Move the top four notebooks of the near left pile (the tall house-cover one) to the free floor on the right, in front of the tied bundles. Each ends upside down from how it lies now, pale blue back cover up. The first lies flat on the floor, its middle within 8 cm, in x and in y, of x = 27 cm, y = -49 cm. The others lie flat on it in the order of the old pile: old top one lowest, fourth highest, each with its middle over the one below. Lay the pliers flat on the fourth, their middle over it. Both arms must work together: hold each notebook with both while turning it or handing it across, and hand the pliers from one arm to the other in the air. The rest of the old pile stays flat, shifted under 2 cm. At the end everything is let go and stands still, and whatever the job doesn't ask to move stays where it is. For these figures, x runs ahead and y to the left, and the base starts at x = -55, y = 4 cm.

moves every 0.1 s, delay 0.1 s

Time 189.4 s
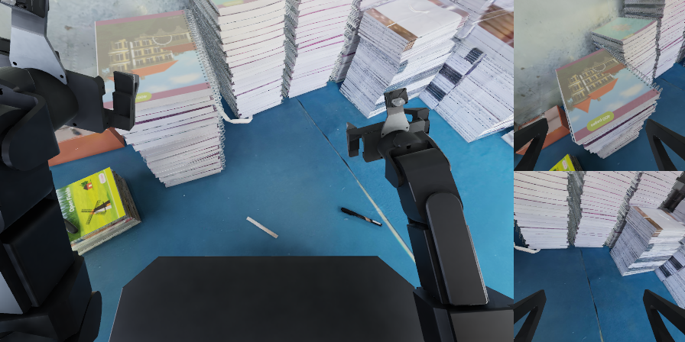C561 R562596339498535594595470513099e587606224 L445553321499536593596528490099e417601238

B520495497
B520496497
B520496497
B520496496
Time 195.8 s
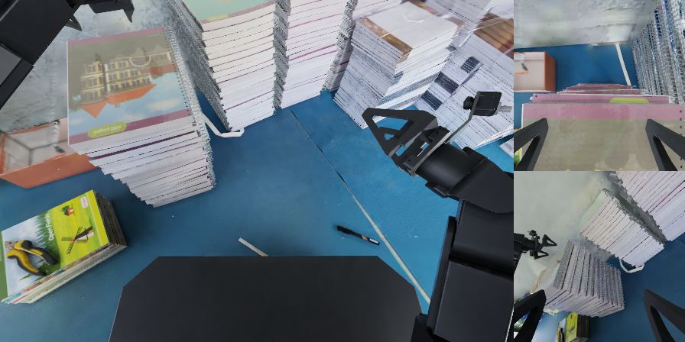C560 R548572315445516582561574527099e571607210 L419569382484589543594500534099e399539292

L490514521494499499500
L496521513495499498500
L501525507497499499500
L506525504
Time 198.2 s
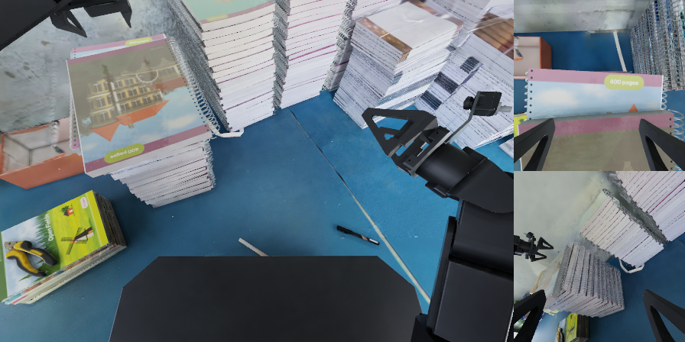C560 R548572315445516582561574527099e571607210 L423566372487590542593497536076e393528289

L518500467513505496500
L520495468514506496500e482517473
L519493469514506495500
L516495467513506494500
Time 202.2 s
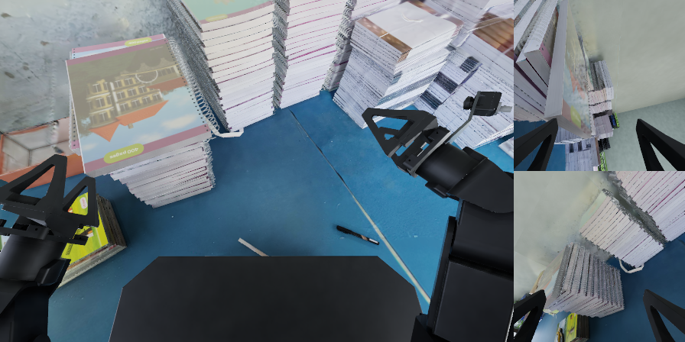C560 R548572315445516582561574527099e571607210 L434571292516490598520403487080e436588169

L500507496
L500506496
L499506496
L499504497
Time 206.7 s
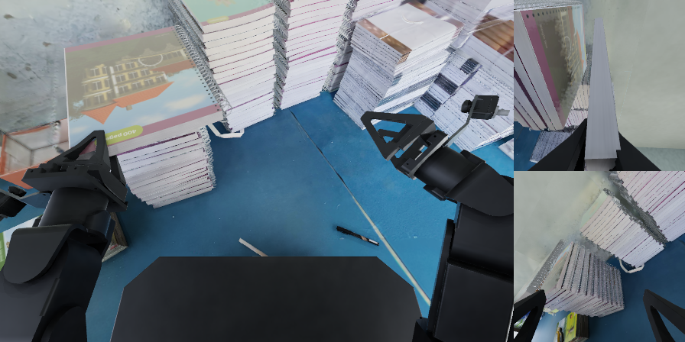C560 R548573315445516582562574528099e571606209 L445566304494504600501400504018e435600191

L527464509512504500490
L526469509510504499490
L527473509509504499490
L526472509510504499490
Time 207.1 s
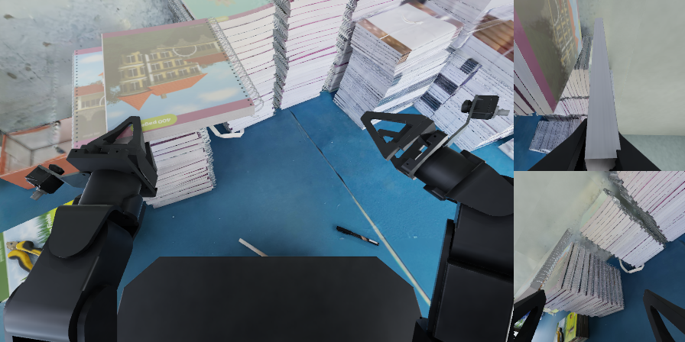C560 R548573315445516582562574528099e571606209 L456565309501503600502400503018e436604201

L524472509510503499490
L523473509510503499490
L522474508510503498490
L521475508510503498490
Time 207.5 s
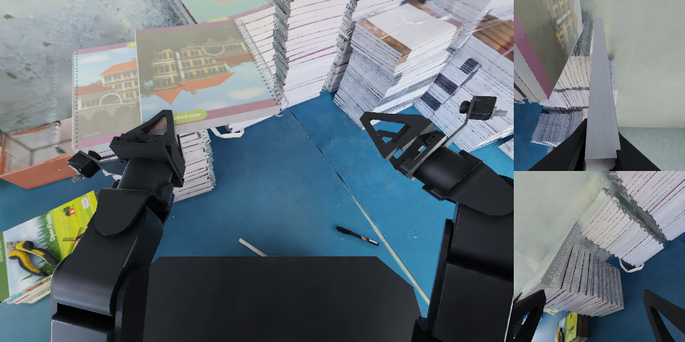C560 R548574315445516582561574527099e571606209 L466568315507503600503400503018e438606208

L520475508510503497490
L520475508510503497490
L520475508510502498490
R500498500 L520475508510502498490
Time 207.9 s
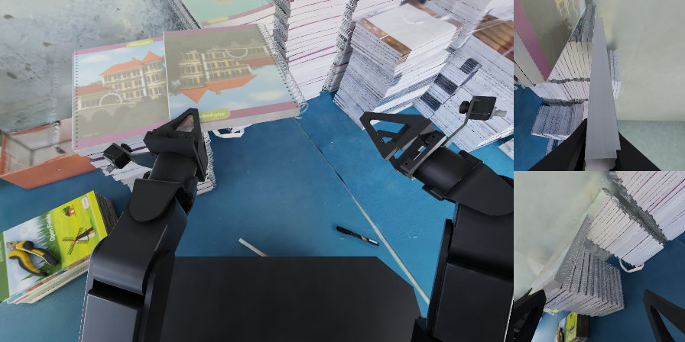C560 R548574315445516582561574527099e571606209 L475572319512504599503400503018e440607212

R500498500 L511471504510501497490
R500498500 L509470503510501497490
L509469504510501497490
R500498500 L512469505510501497490
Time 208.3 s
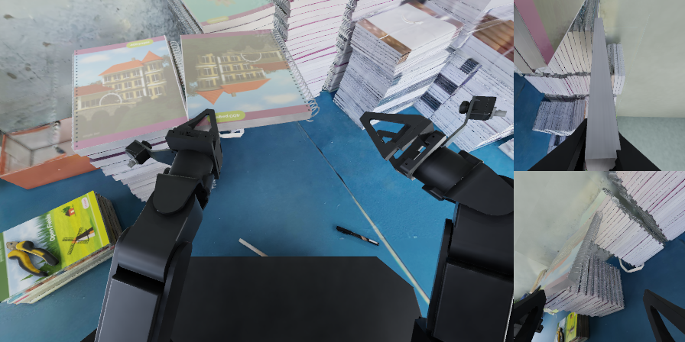C560 R548574315445516582561574527099e571606209 L480575322515505599503400504018e442607215

R500498500 L507466502511500497490
R500498500 L505465501511500497490
R500498500 L504465501511500497490
R500498500 L506465502511500497490
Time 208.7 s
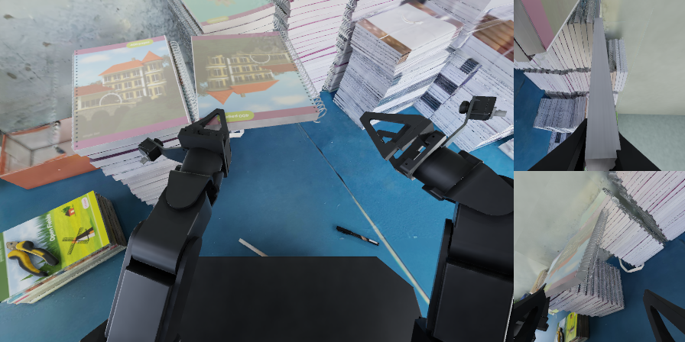C560 R548574315445516582561574527099e571606209 L484577324517505598503400504018e443608217

R500498500 L506465502510500497490e500500514
R500498500 L505464502510500497490e499499514
R500498500 L505464501511501497490
L503465499511501497490
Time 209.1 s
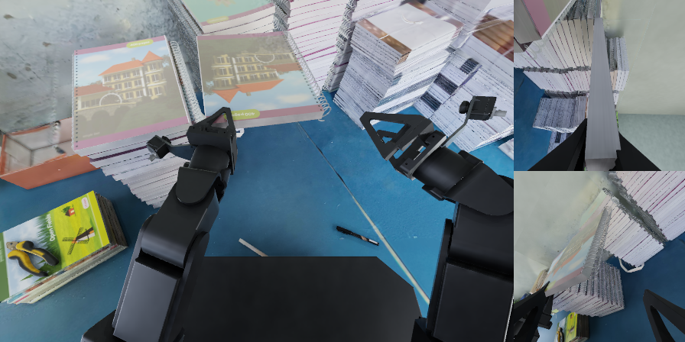C560 R548574315445516582561574527099e571606209 L486577326518505598503400504018e444608219

L500466499510500497490
L498465498510500497490
L498463498511500497490
L498462498511500497490
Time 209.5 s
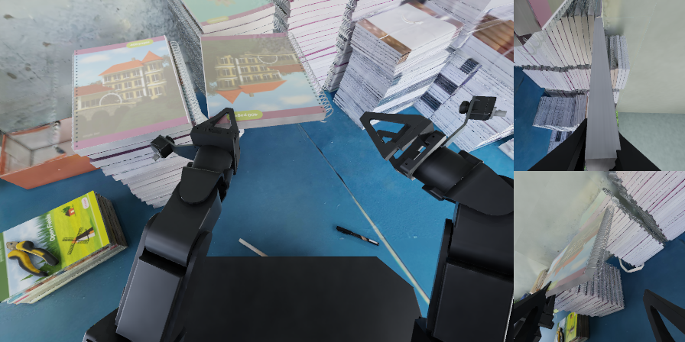C560 R548574315445516582561574527099e571606209 L487578326518505598503400504018e444608220

L498463498510500497490
L498468497508500498490
L498477497506500498490
L499488498503500499490
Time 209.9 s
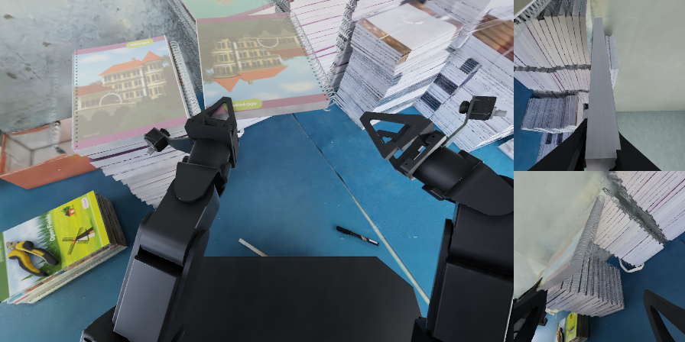C560 R548574315445516582561574527099e571606209 L487570326518497598501400497018e444608221

L500497500
hold
hold
hold
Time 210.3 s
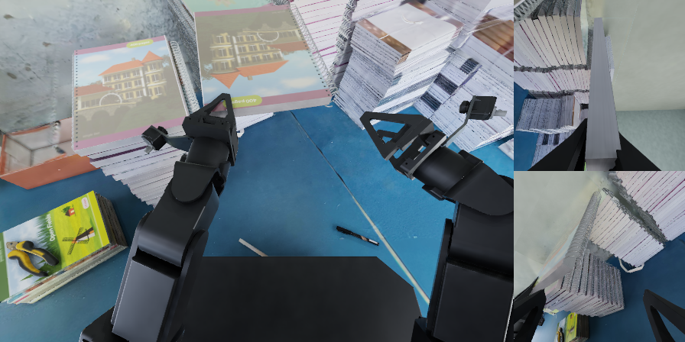C560 R548574315445516582561574527099e569607209 L487569325518496598500400495018e444608221

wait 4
R488497501498503508500
R477496502495505515500
R465492500496504519500
R465489500497504518500e471500498
R467492500495505518500e479498496
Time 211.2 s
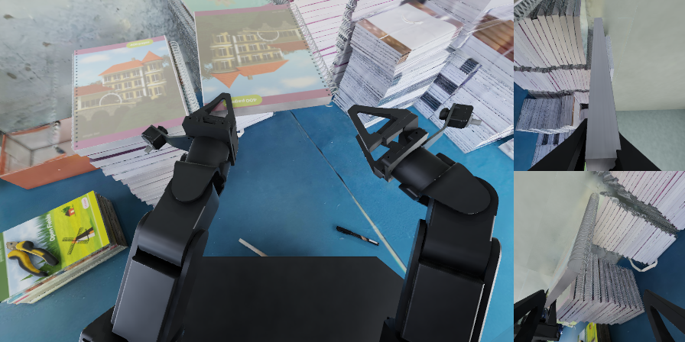C560 R540573317449510586546587517099e557608209 L487569325519495598500400495018e443608222

R476495495498500509500e498498496 Le495498502
R477496494497501511500 Le495498502
R486501495497501507500e499498494 Le497498501
R478498496496502512500e490497494
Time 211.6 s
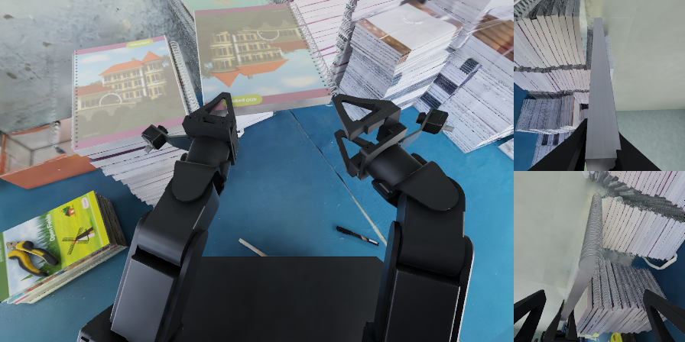C560 R532571318453505588531594511099e553608210 L487569325519495598501400495018e443608222

R485501495497500506500e504498496 Le500499499
R489499494499498503500e511498496 Le500499499
R485499496497501508500
R487500496497501506500e502498496 Le500499499
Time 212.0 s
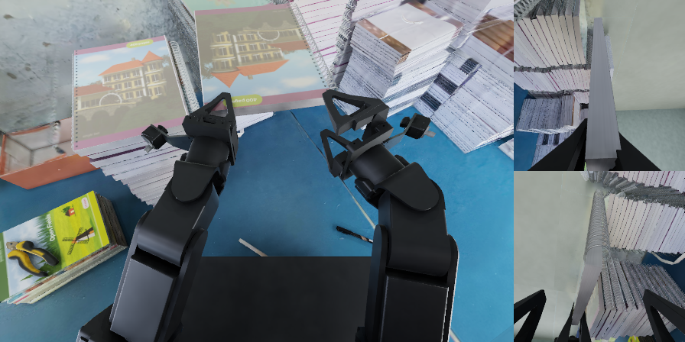C560 R528571318455503589521597508099e552608210 L487569325519495598501400495018e442608222

R478498497496501511500e491498497
R486501496498500505500e505499498 Le500499499
R491500496e511499498 Le500499499
R485502498496501506500
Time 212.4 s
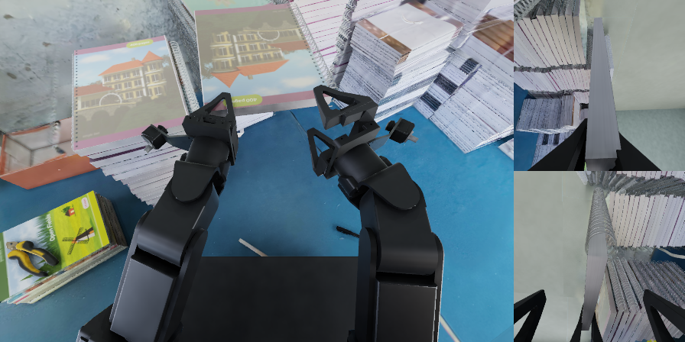C560 R523569319457500590510599505099e550608211 L487569325519495598501400495018e442608222

R480502505496502508486
R481499504498500507486e500500508 Le499499499
R483504509497499505493e512501514
R485503517
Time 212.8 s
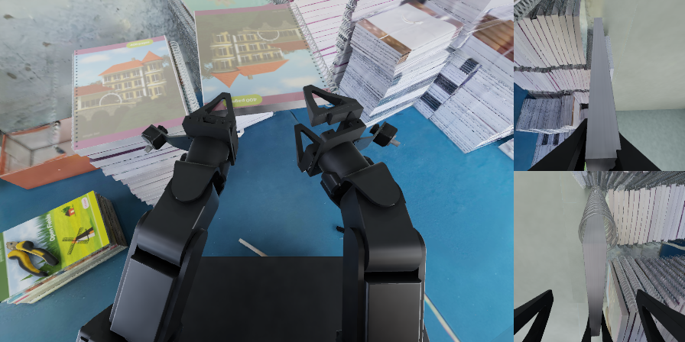C560 R518569320460499592500600501085e547608213 L487569325519495598500400495018e442608222

R482501525
R481502527e507500535
R482503527e514500536
R488505515499498497460
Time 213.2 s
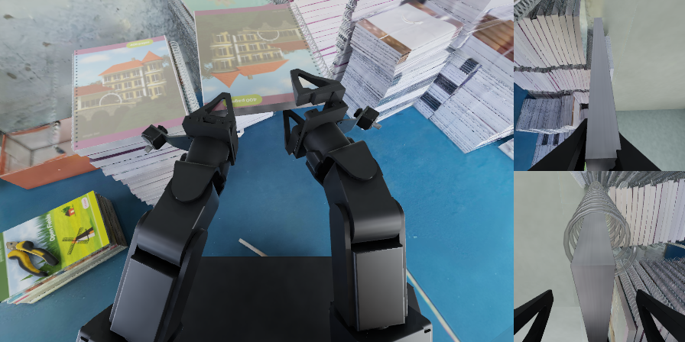C560 R513568330460498592498600501085e549609223 L487569325519495598500400495018e442608222

R495507505498499498460
R496505498499499499460
R497505498499499500460
R497506498499499499466
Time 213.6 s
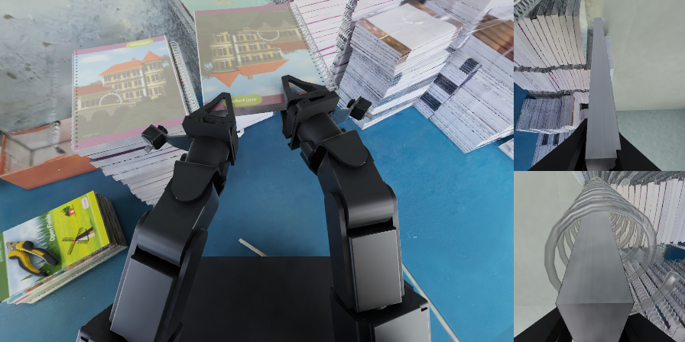C560 R511568333460499592499600501027e552609228 L487569325519495598500400495018e442608222

R497505498499499499482
R498503498499499499483
R498503498499499500483
R498502498499499500483
